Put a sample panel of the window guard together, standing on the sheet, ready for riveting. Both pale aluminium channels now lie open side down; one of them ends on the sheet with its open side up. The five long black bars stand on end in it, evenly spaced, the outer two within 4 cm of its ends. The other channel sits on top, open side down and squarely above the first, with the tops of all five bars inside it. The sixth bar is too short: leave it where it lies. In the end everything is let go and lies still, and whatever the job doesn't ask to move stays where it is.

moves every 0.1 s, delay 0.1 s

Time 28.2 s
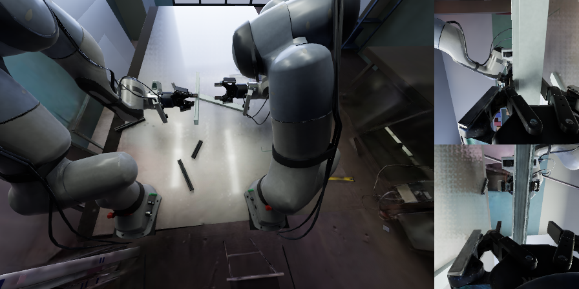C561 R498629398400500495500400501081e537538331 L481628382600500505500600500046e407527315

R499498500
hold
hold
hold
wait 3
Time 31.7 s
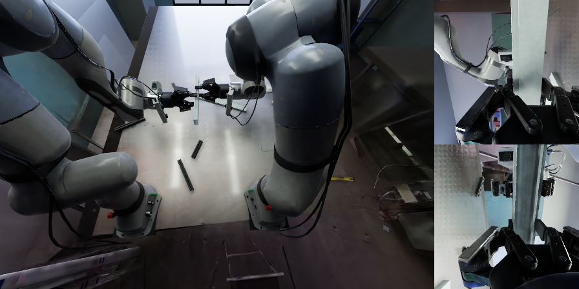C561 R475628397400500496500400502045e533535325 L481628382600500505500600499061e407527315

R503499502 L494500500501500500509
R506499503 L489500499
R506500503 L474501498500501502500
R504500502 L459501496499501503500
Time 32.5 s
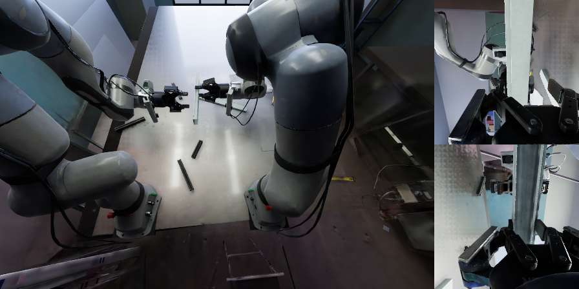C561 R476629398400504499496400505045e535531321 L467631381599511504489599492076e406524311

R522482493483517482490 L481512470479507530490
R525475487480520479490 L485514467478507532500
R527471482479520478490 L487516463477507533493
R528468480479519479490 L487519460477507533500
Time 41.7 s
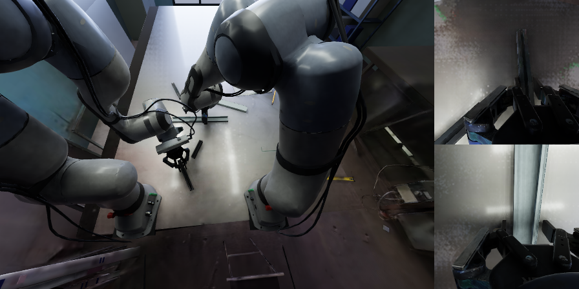C561 R487679390502600500496500600072e526533317 L462677307529577443411500454024e424518298

R495482502501500501510 L499499500500500500481
R499467503501499501500 L499493500500500500481
R504454502500498501500 L499487499500500500481
R519447508500494503500 L500470502500501499490
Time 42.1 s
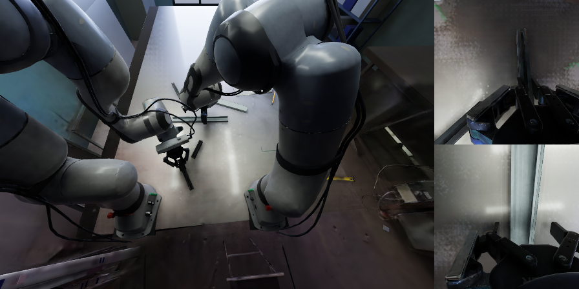C561 R486677392502600500496500600088e526532317 L462676307529577443411500454020e424518296

R533445513499490504500 L500455505502502499490
R554455523498485506493 L501441520507506497490
R569466529497481507492 L502432533512510495490
R577476534496480508488 L503431550518516492490
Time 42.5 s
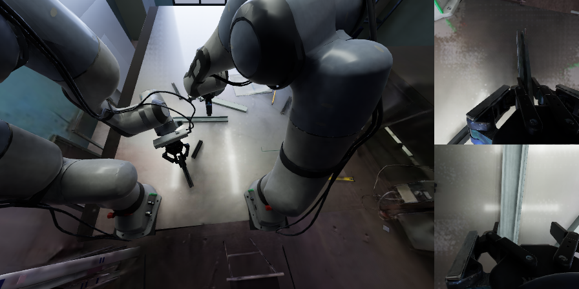C561 R498664400500600499484501599081e535528315 L464662312531578445410507458020e425515280

R577481535495479510495 L503433561522521491490
R572482536495479511491 L503437568524524490490
R567482539495478511500 L505440570523526489490
R564485542496478511491 L506450567523527489490
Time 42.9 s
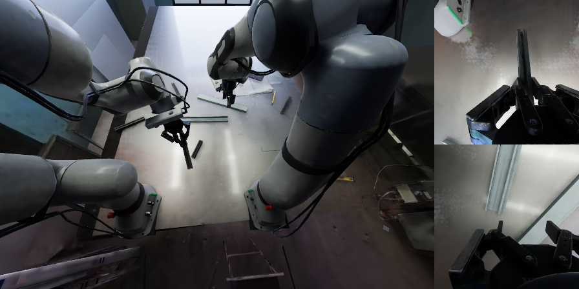C561 R525659411494599492464505593072e544527320 L467642331532587461405527482020e425515263

R563488544496478511495 L506458563523527489490
R564491546496479511491 L505474554523527489490
R565492547496479510500 L503486549524527489490
R567493543497480510494 L502497544525527488490
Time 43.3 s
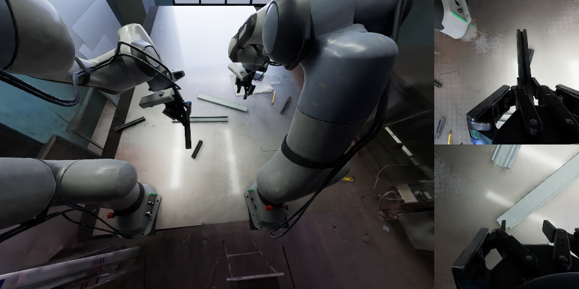C561 R548656423489598484445507583063e552532328 L469630349536590476410540517020e424515261

R568495539498482510500 L504503540525527487490
R571497530498484510500 L508506539525526486490
R574497524499486509500 L509510538525526485490
R577498519499488509500 L509512538525526485490
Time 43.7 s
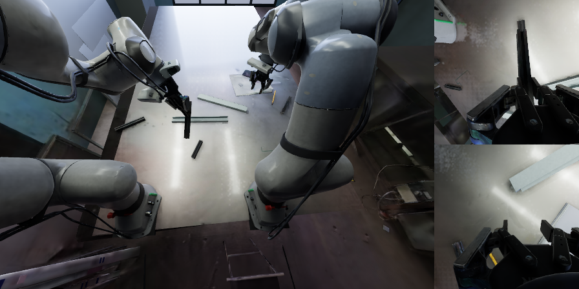C561 R569655430487597479433507574061e559539337 L470629359543590489424542550020e422515262

R579497517499489508500 L508514539524526486490
R579497516500489508500 L508514540524525486490
R578497516500489507500 L508514541524525486490
R568498516500490507500 L509513543524525486490
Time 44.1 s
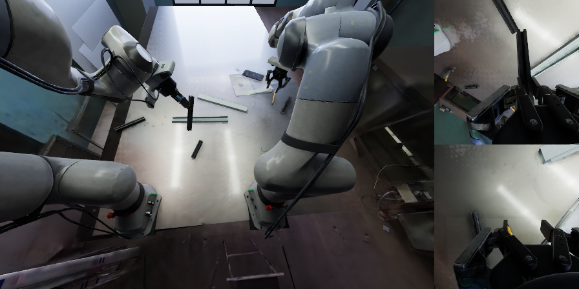C561 R598655433484595474425505566061e570548344 L472630369558582501453532582020e420514268

R558498515500491506500 L509513544524525486490
R550499514501491505500 L510515545524524487490
R546499514501491504500 L510516544522524487490
R539498512501492504500 L512523539517520489490
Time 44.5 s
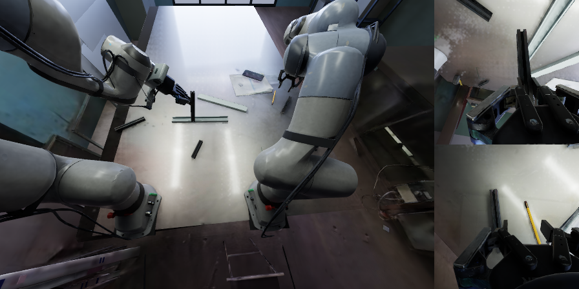C561 R613655435482594472421504561061e578557348 L474630378569572507477513596020e419514277

R534497511502493503500 L512529537513516491490
R531496509502494503500 L512537530507510494490
R529496508502494503500 L511542525502506497490
R528495507502495503500 L509539518499503498490
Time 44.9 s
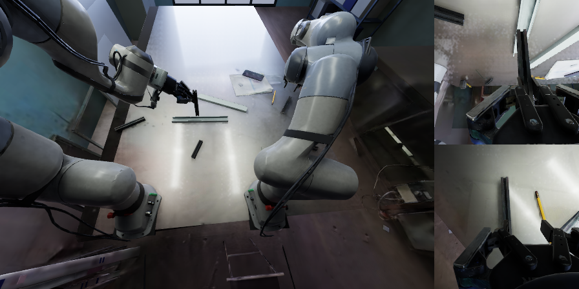C561 R623656436482594470418503558061e584567351 L477636387576565506494497600020e420516291

R527495507502495503500 L507535515
R524496506502495502500 L505527511
R521497506502496502500 L503522509
R518497505502496502500 L502517507
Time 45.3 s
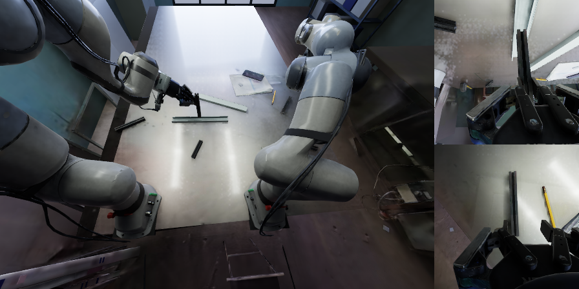C561 R628656437482593469417503556061e588574352 L478641389577564505496498600020e420518298

R517496505503496502500 L502515506
R514495504503496502500 L502514506
R512495503503497503500e513516498 L502514506
R509494502503497503500e511511498 L502515506
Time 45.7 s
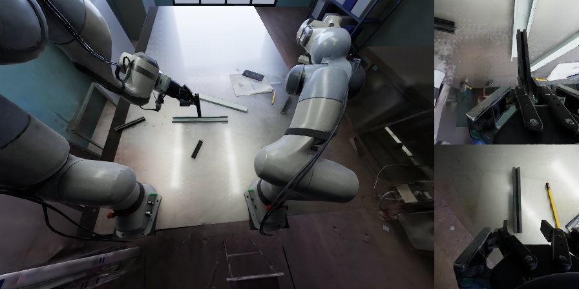C561 R630656438482593468417503555061e591580353 L478642389577564505496498600020e420519300

R509494502503497502500 L501514505
R508494502503497502500 L501512505
R507494501503497502500 L500507504
R506495501502498502500 L499502503
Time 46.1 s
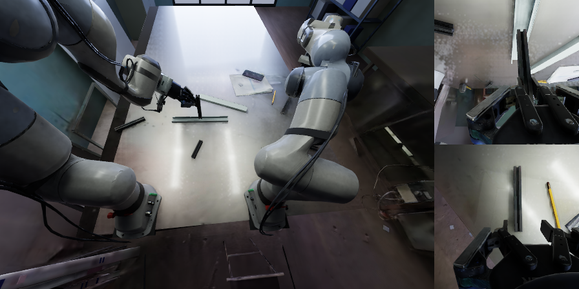C561 R631656438482593469416502554061e592582352 L479645390577564504495500600020e421520303

R504496500e505502498 L499498501
R502498500 L499497499
L499497498
R499502501 L499497497
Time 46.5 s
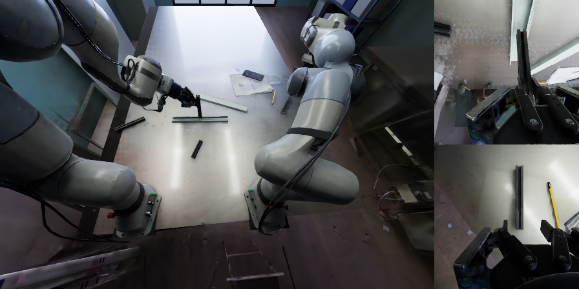C561 R633654438481594471415499553061e594583352 L479646391577564504495500600020e421521304

R498502500 L499497497
R498501500e498498501 L499497497
L499497497
L499497497
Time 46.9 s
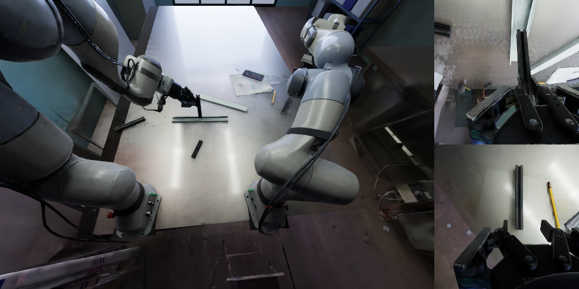C561 R633655438481594470415499553061e594583352 L479646391577564504495499600020e421520304

L499498497
L499499496
L499500497
L499500498
